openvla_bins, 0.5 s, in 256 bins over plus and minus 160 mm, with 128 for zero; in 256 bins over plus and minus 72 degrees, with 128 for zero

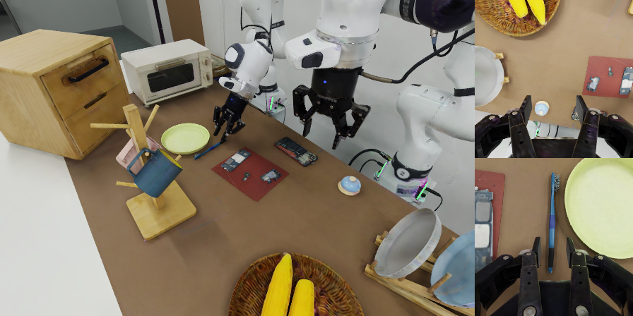R -65 -85 988, -46 82 34, -73 -57 37, 36. L 173 -41 546, 4 72 70, -77 -42 48, 63. Camera 638, 0 -75 -67

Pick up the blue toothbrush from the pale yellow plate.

128 128 128 128 128 128 100 128 128 128 128 128 128 180
